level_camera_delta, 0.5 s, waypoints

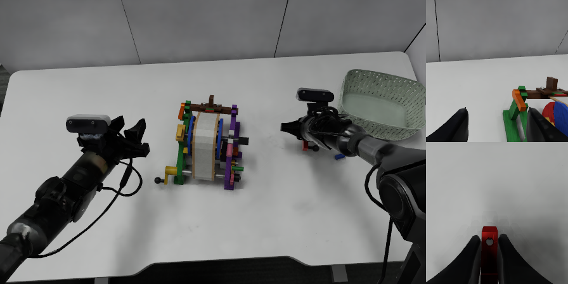R 225 821 428, 6 88 46, 99 -1 -11, 12. L -180 636 346, 29 42 86, 95 -17 -24, 42. Camera 861, -2 90 43, 100 2 0

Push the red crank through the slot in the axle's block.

R420410423489520551488 L559426459555545532501
